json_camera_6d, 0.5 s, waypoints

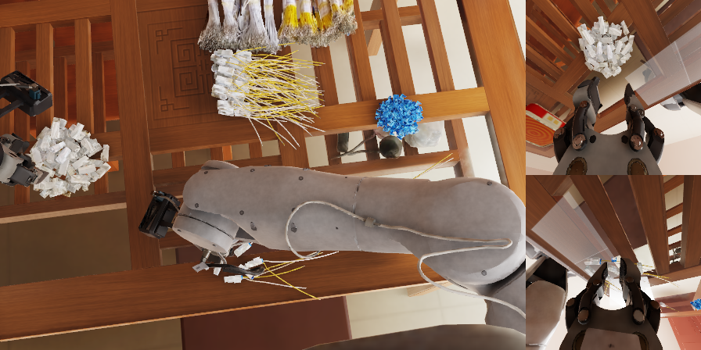R -59 111 965, -1 30 96, 36 -89 28, 20. L -358 -12 888, 12 12 99, 83 53 -16, 40. Camera 979, 0 -29 -96
{"right": {"position": [-0.059, 0.111, 0.965], "rotation": [-0.931, -0.350, 0.101, 0.364, -0.889, 0.277], "gripper": 0.020}, "left": {"position": [-0.358, -0.012, 0.888], "rotation": [0.539, -0.842, 0.038, 0.834, 0.527, -0.164], "gripper": 0.040}}

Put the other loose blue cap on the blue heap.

{"right": {"position": [-0.059, 0.114, 0.977], "rotation": [-0.930, -0.352, 0.104, 0.367, -0.889, 0.274], "gripper": 0.000}, "left": {"position": [-0.358, -0.012, 0.888], "rotation": [0.538, -0.842, 0.039, 0.834, 0.526, -0.164], "gripper": 0.040}}
